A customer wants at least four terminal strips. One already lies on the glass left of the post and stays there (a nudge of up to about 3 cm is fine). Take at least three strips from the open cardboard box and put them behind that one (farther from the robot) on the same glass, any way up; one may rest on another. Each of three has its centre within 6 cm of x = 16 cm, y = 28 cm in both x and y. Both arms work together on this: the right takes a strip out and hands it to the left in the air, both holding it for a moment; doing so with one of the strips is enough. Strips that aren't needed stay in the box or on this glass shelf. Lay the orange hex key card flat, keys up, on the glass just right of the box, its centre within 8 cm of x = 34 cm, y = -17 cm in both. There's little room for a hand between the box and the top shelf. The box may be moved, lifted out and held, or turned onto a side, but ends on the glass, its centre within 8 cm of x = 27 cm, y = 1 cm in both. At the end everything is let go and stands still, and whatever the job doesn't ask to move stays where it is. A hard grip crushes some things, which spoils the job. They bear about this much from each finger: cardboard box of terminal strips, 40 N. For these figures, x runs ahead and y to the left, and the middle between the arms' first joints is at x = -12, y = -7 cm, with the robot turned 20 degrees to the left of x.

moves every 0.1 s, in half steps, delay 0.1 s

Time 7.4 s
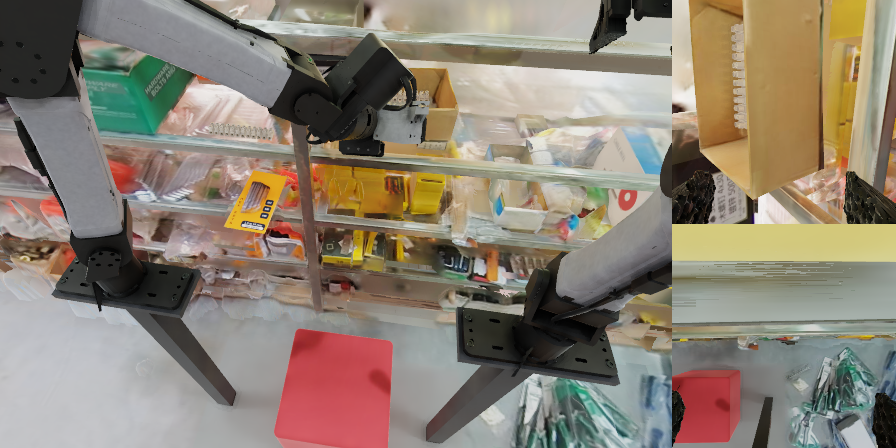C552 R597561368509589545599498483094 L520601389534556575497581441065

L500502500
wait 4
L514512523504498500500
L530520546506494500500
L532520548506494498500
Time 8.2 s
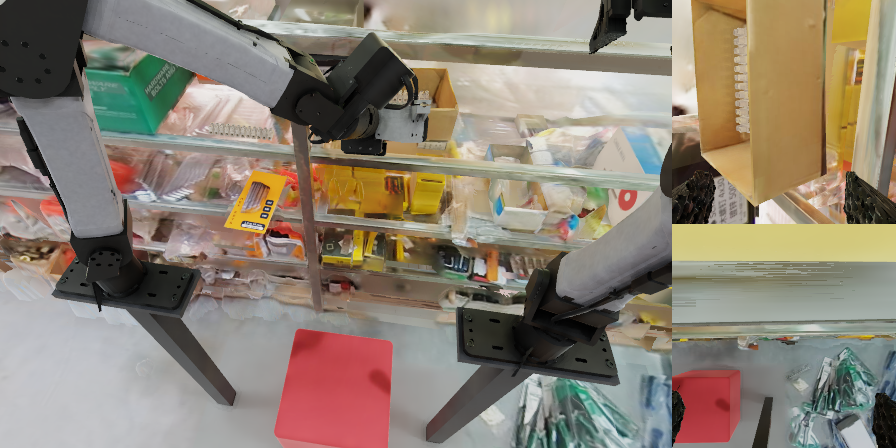C552 R597561368509589545599498483094 L523605393533556576497581442065

L530516546506496498500
L523508540506498496500
L525504538506500496500
L520504529506500496500
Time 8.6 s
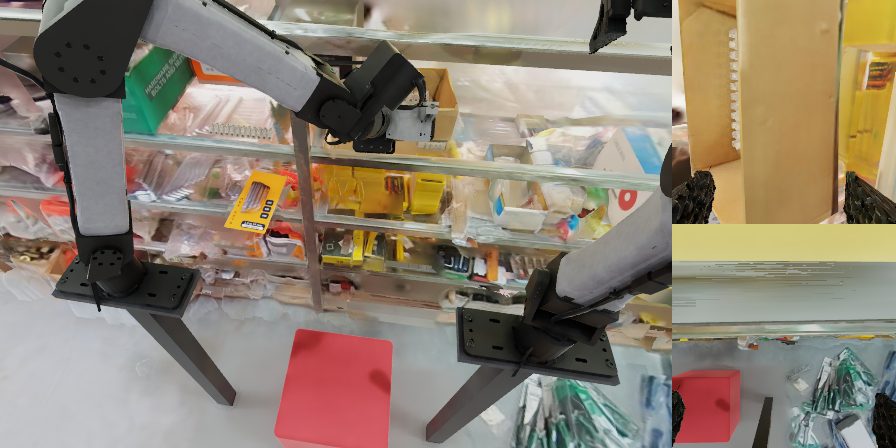C552 R597561368509589545599498483094 L526607399532554578499582443065

L516508521
L513508515502500500500
L511508515
L509508515
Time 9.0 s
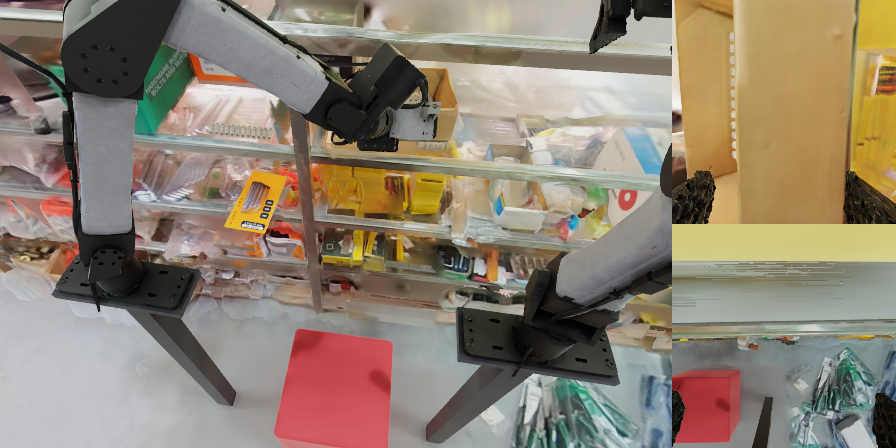C552 R597561368509589545599498483094 L528609402532553578499583444065

L505510516
L505510514
L507510514498500500500
L507506510
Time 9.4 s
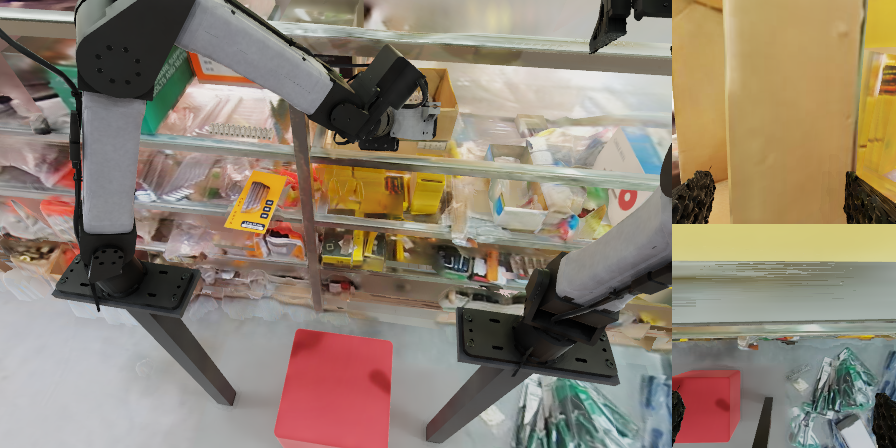C552 R597561368509589545599498483094 L528611404531554578499583444065

L506502506
hold
hold
hold
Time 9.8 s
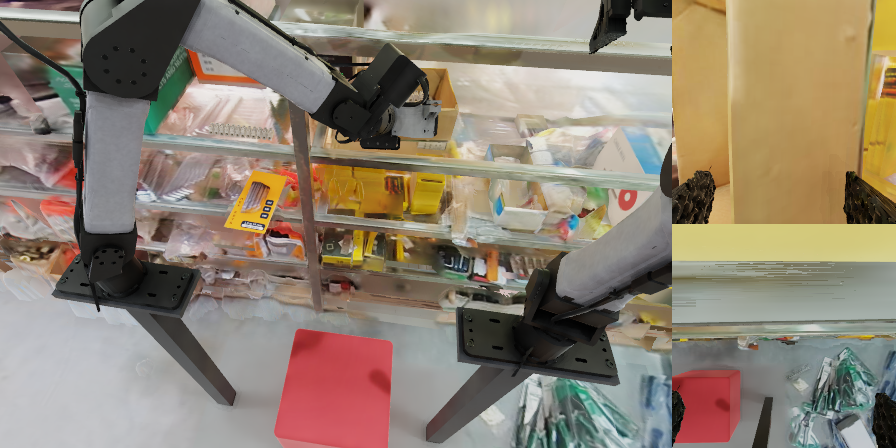C552 R597561368509589545599498483094 L529611405532554578499583444065

hold
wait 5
L497514486486500503500
L496526474476500504500
L494526474476500504500
